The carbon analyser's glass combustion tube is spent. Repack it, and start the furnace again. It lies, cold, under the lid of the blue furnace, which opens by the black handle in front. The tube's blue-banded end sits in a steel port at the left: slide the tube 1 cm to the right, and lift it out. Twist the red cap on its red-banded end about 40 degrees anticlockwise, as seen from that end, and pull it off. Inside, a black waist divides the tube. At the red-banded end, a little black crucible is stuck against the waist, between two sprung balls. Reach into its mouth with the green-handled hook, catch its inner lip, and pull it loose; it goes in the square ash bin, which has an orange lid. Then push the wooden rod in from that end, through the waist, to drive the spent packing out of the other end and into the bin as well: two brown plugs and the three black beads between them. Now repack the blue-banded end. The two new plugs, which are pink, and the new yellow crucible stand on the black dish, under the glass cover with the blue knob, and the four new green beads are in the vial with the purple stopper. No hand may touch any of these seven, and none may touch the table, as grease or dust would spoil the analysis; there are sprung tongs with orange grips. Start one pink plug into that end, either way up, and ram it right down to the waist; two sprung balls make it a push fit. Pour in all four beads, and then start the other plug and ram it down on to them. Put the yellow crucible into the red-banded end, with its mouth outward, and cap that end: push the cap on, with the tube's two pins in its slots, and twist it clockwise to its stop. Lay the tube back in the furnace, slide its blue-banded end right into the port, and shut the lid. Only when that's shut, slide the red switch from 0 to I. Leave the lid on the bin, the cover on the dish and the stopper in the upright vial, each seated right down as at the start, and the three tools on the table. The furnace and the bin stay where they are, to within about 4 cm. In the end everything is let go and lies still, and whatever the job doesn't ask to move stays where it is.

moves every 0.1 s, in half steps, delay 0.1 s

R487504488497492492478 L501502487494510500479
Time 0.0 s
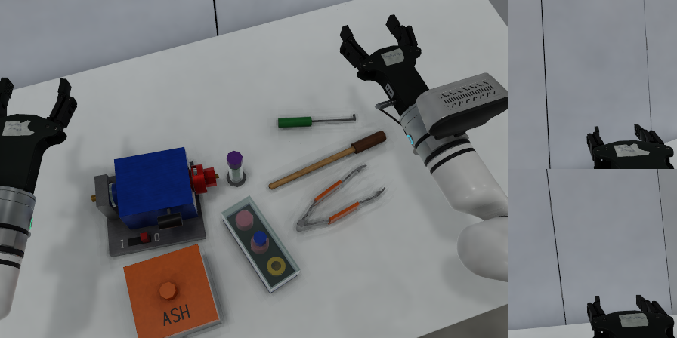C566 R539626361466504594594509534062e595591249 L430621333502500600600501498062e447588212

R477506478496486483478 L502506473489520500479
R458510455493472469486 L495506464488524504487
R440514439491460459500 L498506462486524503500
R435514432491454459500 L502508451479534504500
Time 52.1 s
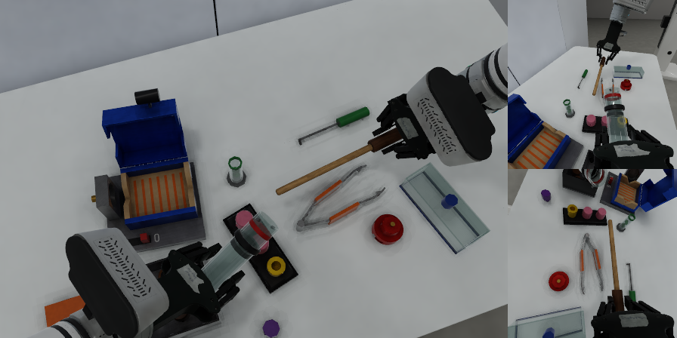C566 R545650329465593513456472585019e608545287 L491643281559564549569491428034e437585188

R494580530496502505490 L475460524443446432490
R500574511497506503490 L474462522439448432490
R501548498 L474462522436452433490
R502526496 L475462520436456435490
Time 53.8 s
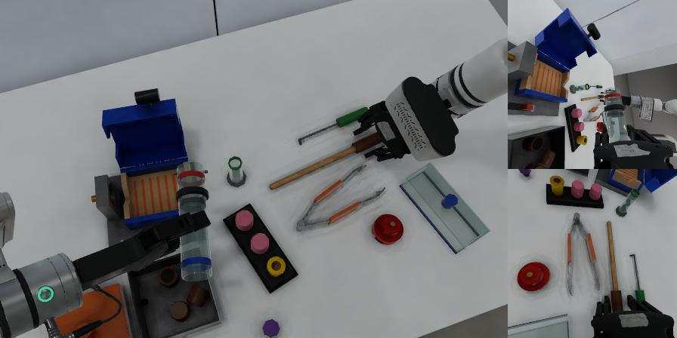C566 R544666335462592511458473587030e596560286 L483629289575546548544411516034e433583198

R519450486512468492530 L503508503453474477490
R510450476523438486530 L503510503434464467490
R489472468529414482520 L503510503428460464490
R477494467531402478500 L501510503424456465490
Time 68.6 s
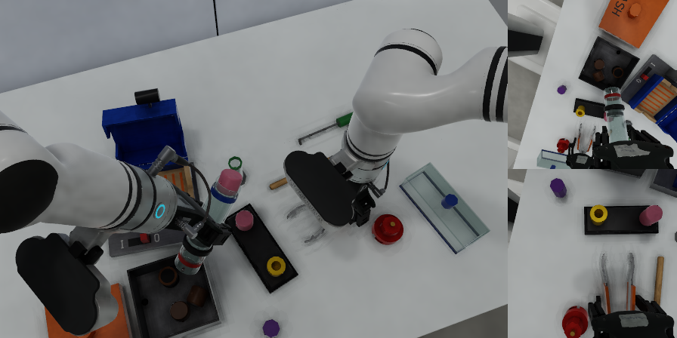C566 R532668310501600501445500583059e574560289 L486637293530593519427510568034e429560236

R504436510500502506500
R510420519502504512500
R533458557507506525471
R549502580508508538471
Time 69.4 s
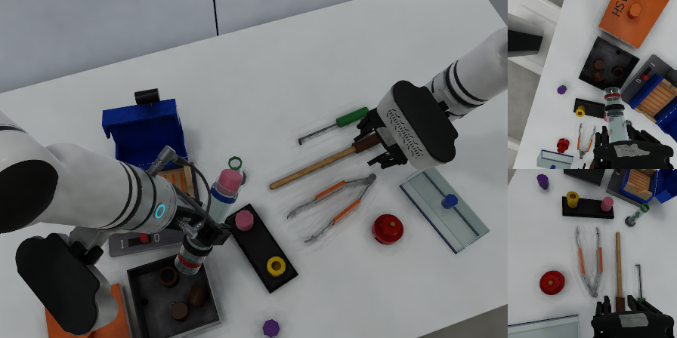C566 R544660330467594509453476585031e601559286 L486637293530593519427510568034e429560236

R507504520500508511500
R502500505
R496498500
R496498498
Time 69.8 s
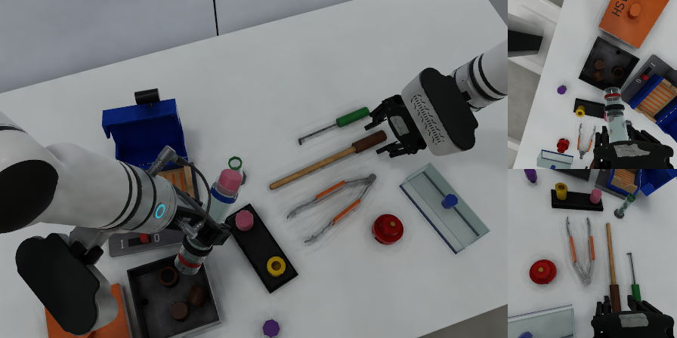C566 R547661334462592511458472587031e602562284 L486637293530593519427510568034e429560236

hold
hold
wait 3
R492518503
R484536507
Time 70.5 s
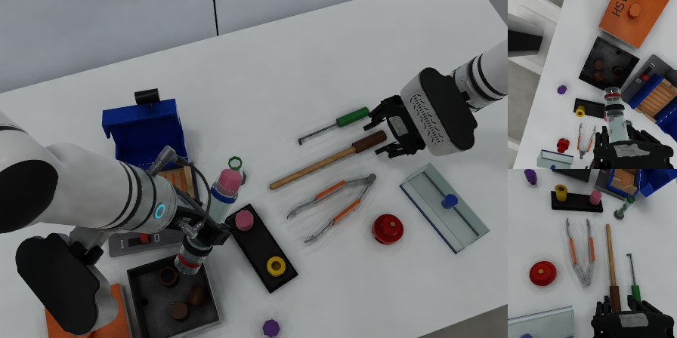C566 R547661334462592511458472587031e601562284 L486637293530593519427510568034e429560236

R483534504
R488522504
R495510502500500500477
R497502501502500501477
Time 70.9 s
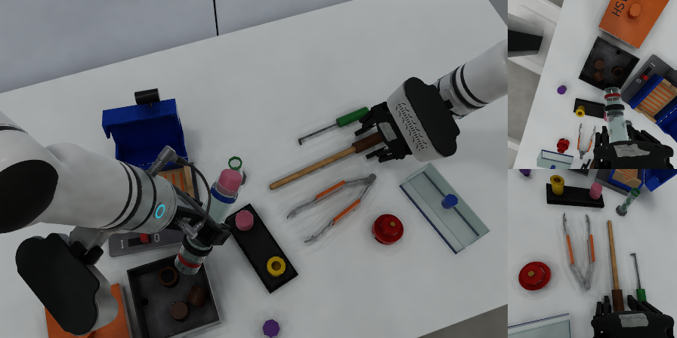C566 R544667335462592511458473587026e596565284 L486637293530593519427510568034e429560236

R499500502502500501487
R502502501501500498490
R504502502501500498490
R501500503501498498490
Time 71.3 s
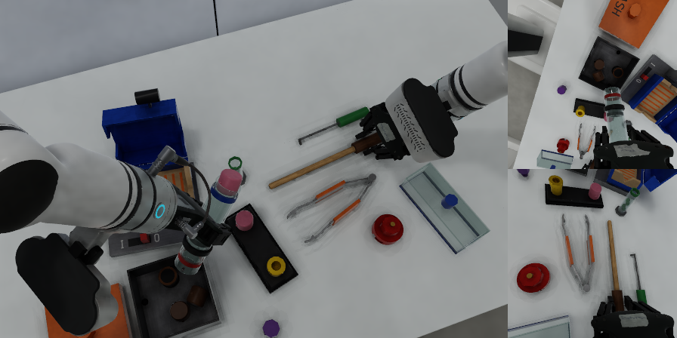C566 R544667335462592511459472587019e596565284 L486637293530593519427510568034e429560236

R506482502
R513464501
R516428502503496499490
R514400503507494499490
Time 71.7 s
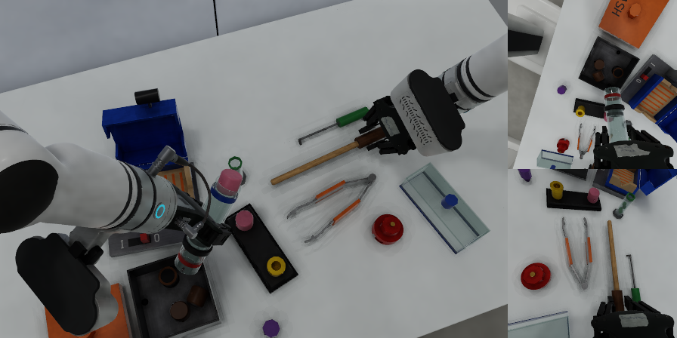C566 R545661335462592511458472587019e600562284 L486637293530593519427510568034e429560236

R492386503519486497490
R477388497528478494490
R455388493535470493490
R447390492538466492490
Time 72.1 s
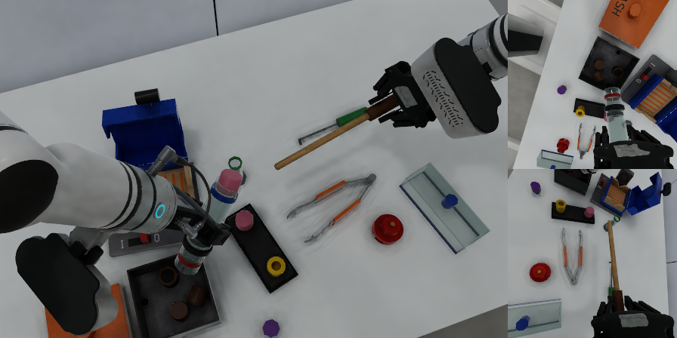C566 R543639336463591521450462577019e611548285 L486637293530593519427510568034e429560236

R441390491541466491490
R447394492540470486490
R446394489539468483490
R445392491539470483490
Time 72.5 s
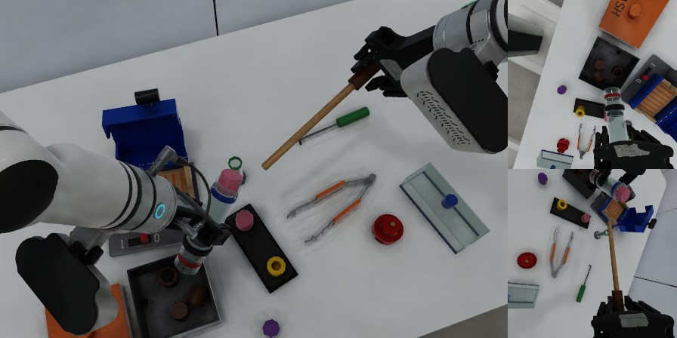C566 R532617335464585538432448551019e611536287 L486637293530593519427510568034e429560236

R448392494540472482490
R447390493541472480490
R441400487539476479490
R437410481537476478490
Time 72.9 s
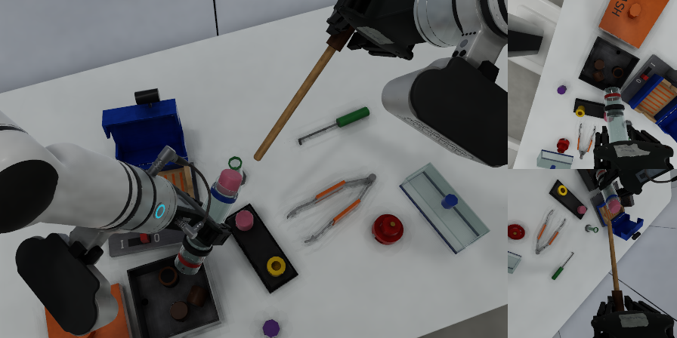C566 R521595334467577554417449522019e602526292 L486637293530593519427510568034e429560236

R451464472520484487490
R468512472506494496490
R490524481
R496508494
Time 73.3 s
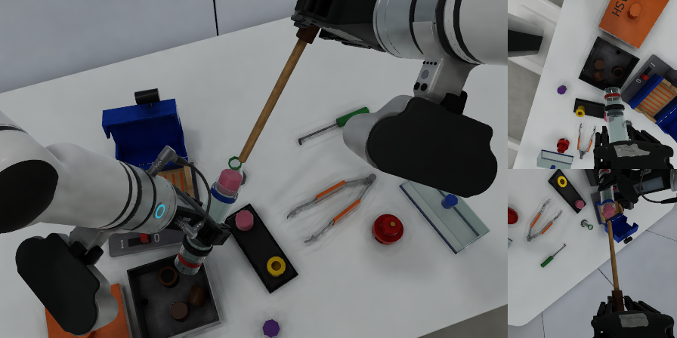C566 R513589329467573560412453509019e590523294 L486637293530593519427510568034e429560236

hold
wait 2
R495508496
R491516490500500504490
R487520484
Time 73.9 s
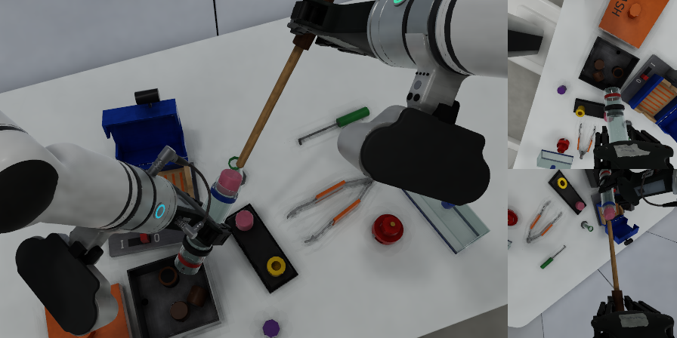C566 R512591328467572561412453508019e589524295 L486637293530593519427510568034e429560236

R488522482
R485524479
R483530474
R480534470 L504498502
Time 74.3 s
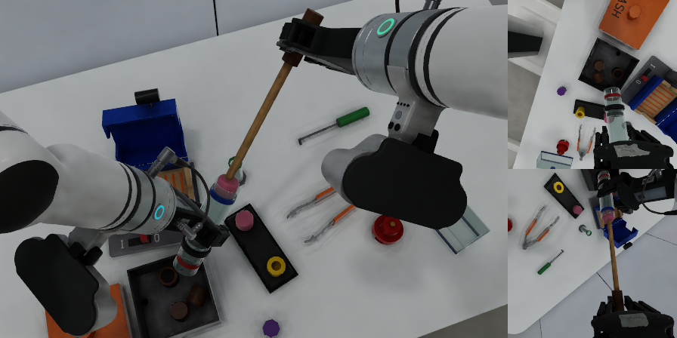C566 R510595325466572561413451509019e585528295 L486638293530594519427509568034e429560236

R481532473
R481532473
R482532475
R485526479
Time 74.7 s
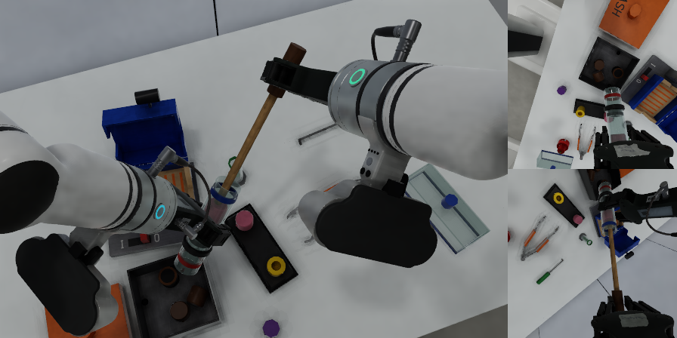C566 R506601320466572561413452508019e579533296 L486637293530594519427510568034e429560236

R488522482
R490516487
R493512491
R494508493
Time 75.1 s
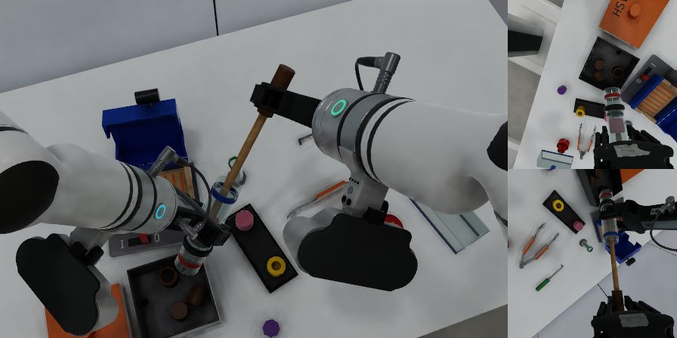C566 R503605317466572560413452508019e575537295 L486637293530593519427510568034e429560236

R494508493
R497504497
R498504495
R500502496
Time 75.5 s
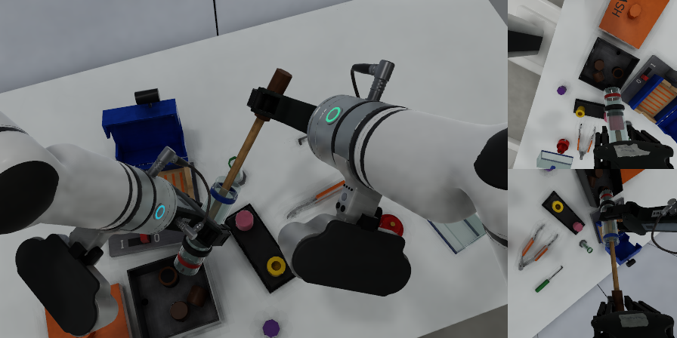C566 R503606317466572561413452508019e574538295 L486637293530594519427509568034e429560236

R500502496
R500502496
R500502496
R499502497
R499502497
R499502497
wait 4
R509486510
R519472523
R533444546
R545424566 L497502497
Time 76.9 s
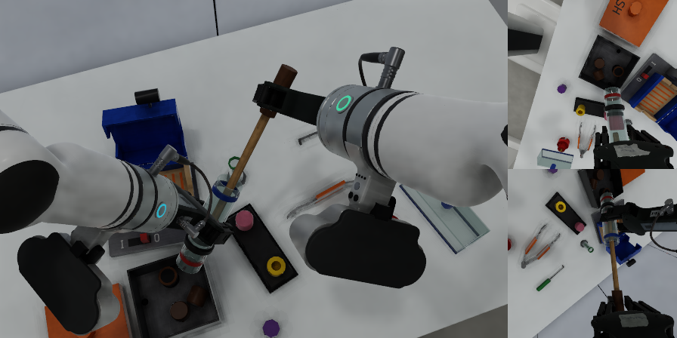C566 R505603318465573559412453508019e579535295 L487637293531593519428510568034e429560236

R558430575497508507490 L497502497
R567450575489512511490 L496502498
R574516558476522516490
R569574539466530521490
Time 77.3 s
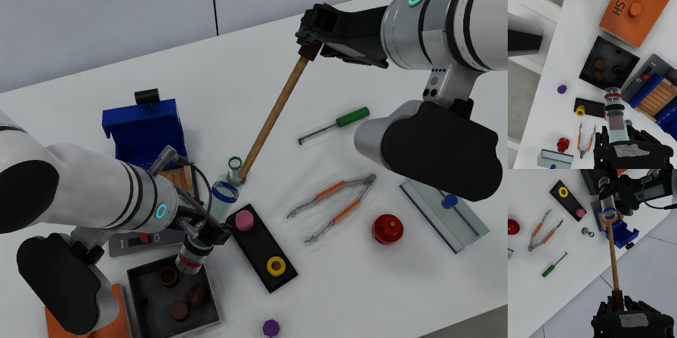C566 R516594329464576554415449515018e597527293 L486637293530593519427510568034e429560236

R572608520459532520490 L496490505502484494490
R569606521460534518490 L492480510505468489490
R570610520459534516490e539538477 L489460517508444480490
R570610520458534513490e525536482 L485448522512424470490
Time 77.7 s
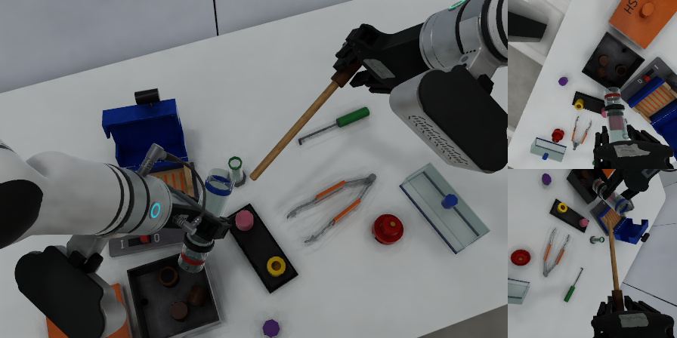C566 R528615332461584538430446547018e610537288 L485634295532591526417513554034e427561231

R573612521459534509490 L485442522513422462490
R572612520458536509490 L485444520511426457490
R565612516461534506490 L490458515508446464490
R559610513464532503490 L496472509507464473490e518544451
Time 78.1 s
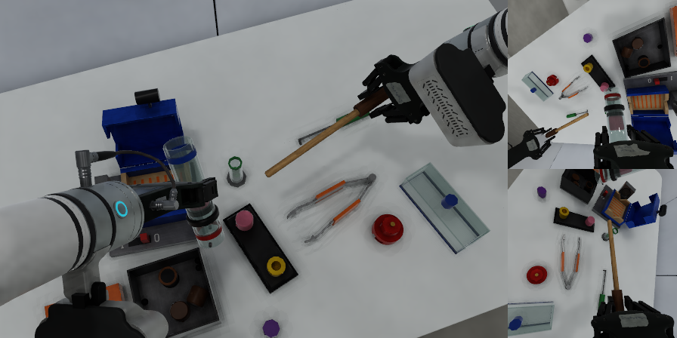C566 R540637335460589521448459575018e611547285 L482623300533580551407535505034e423569218

R535604505474522500490 L498486506503482486490e515530474
R514600502483514500490 L503496499502496496490
R495586496492506499490
R494576493496504498490
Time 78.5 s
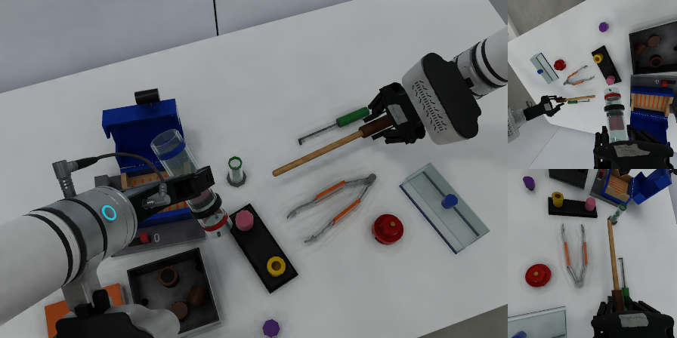C566 R545658336460591512458471586018e602559285 L482620300533576556410543495034e425574213

R496548494
R502526496
R502508501499500497514
R502502496498500499513
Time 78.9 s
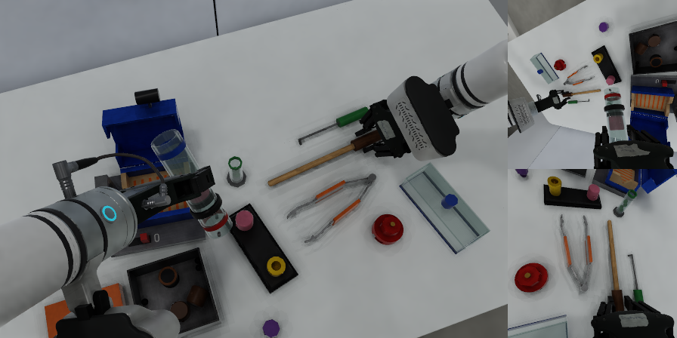C566 R543666336461591512459471587019e596564284 L482620300533576557410543496034e425574213

R504502495498498499509
R506502496
R506502496
R502500496
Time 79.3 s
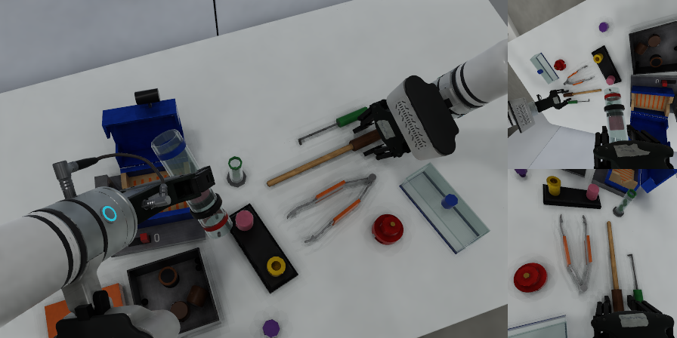C566 R543666336460591512459471587030e596565284 L482620300533575557410543496034e425574213

R503502497
hold
hold
hold
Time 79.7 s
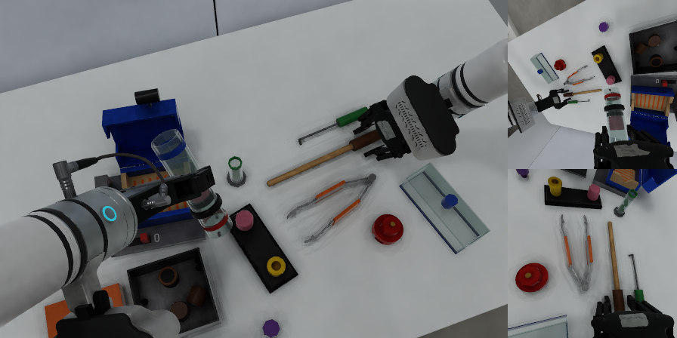C566 R544666335461591511459472587030e596564284 L482620300533575557410543496034e425574213

R510482496
R520462493
R491456485497514507508
R450458475491526516508
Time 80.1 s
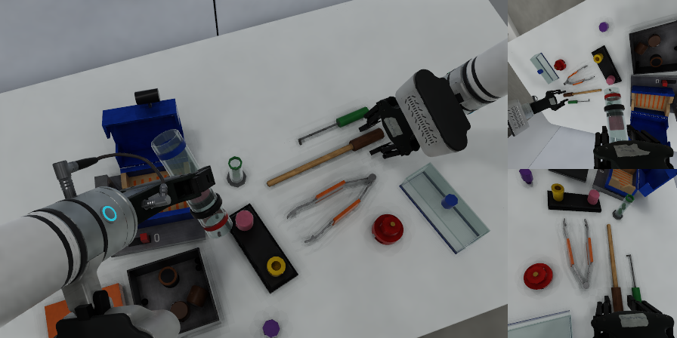C566 R545662334460591511462472588031e600563284 L482620300533575557410543496034e425574213

R404474465488532525506
R387492465486536529500
R377500459483536532500
R378500461479536530500
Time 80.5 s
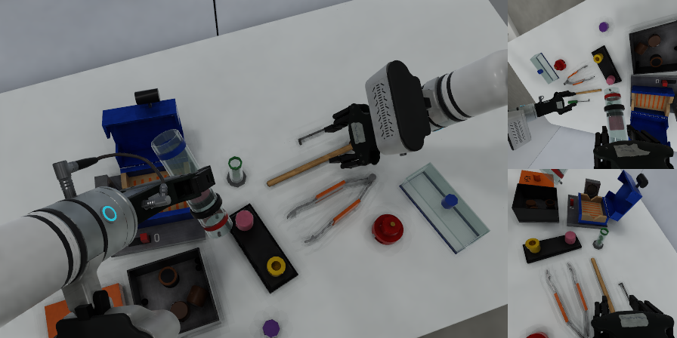C566 R526657328448584515492478597038e602565281 L482620300533575557410543496034e425574213

R381500465479536530500
R381500465478534532500
R408500471481524525500
R438500483487518516500
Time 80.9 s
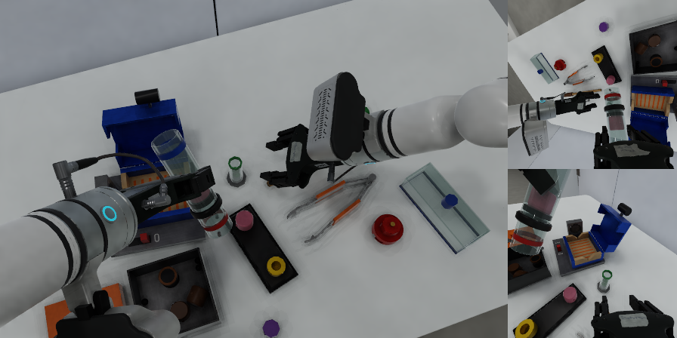C566 R502657321434573517520494598038e596572278 L482620300533575557410543496034e425574213

R471498497494510509500
R491500496
hold
hold
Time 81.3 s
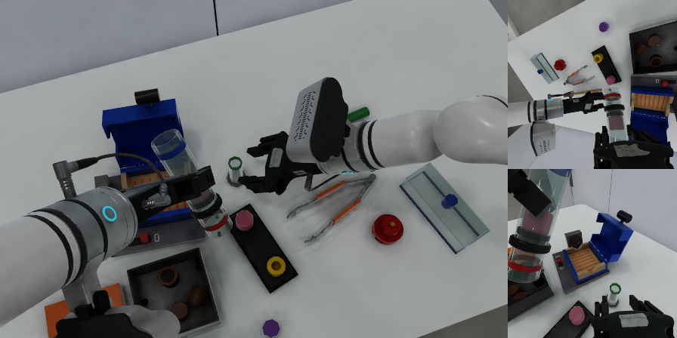C566 R496657320432571518526500597038e592575277 L482620300533575557410543496034e425574213

hold
R489510500500498500500
R479522498500496500500
R474526500
R474528507
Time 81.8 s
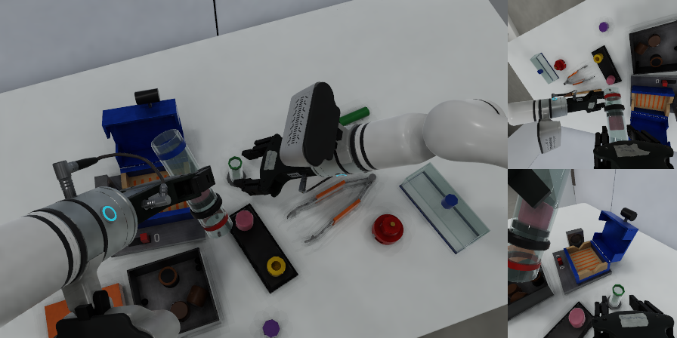C566 R494660320431570517524499597038e588577276 L482620300533575557410543496034e425574213

R480520507
R487512501
R496504500500500500472
R497500501500500500472
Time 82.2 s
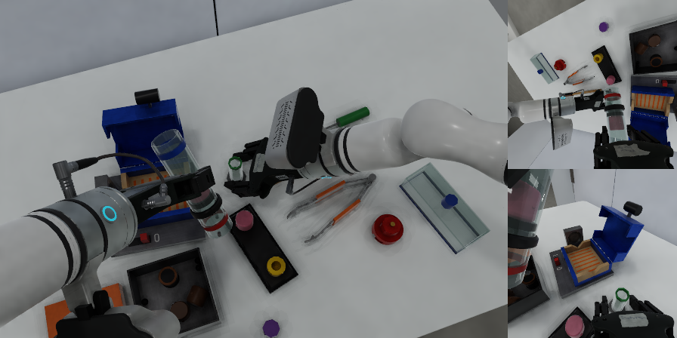C566 R490663321431571517524499597033e582578275 L482620300533575557410543496034e425574213

R499500502500500500482
R500500500499500502490
R498500499500500500490
R500500500498502499490
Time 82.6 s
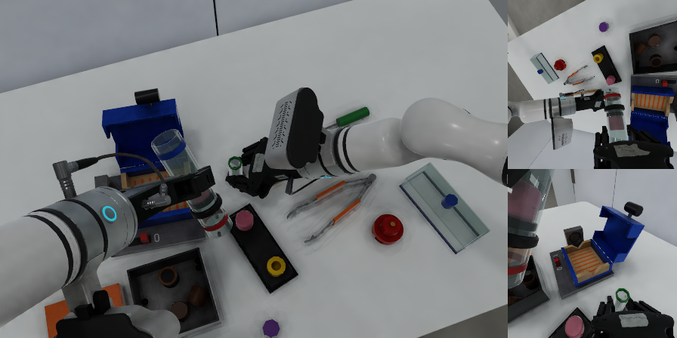C566 R490663321431570517524500597020e581579275 L482620300533575557410543496034e425574213

hold
hold
hold
hold
